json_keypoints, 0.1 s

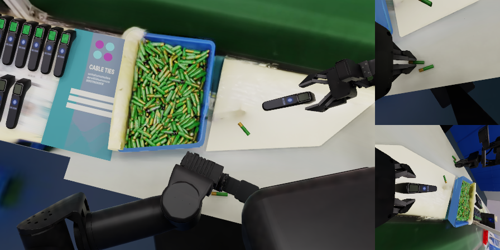R 377 -261 46, 0 72 -70, 100 0 0, 61. L 199 56 15, -5 -9 -99, -83 56 -1, 10. Camera 152 117 941, 22 -4 -97, -18 -98 0
{"right": {"points": [377.1, -347.0, 128.9, 336.2, -260.8, 45.6, 417.5, -260.7, 45.5]}, "left": {"points": [205.1, 66.7, 134.1, 186.6, 64.0, 14.7, 211.3, 47.3, 14.9]}}

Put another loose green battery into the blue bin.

{"right": {"points": [377.6, -350.3, 148.5, 336.6, -264.2, 65.0, 418.3, -264.1, 65.0]}, "left": {"points": [203.8, 68.2, 148.8, 189.1, 62.9, 29.4, 205.7, 51.7, 29.5]}}
